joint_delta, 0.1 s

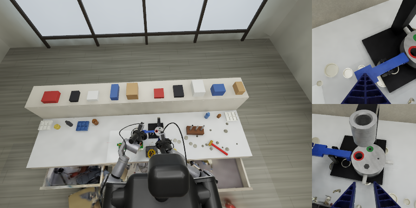R joints -16 -20 47 -122 14 74 -44, 387 -36 109, 75 19 -63, 22 -98 -3, 29. L joints -16 20 -18 -108 17 63 84, 459 110 82, 64 -29 -71, -41 -91 0, 0. Camera 31 19 1317, 49 -2 -87, -5 -100 0

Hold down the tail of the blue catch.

R523507523533557462529499 L499504497500501499496500
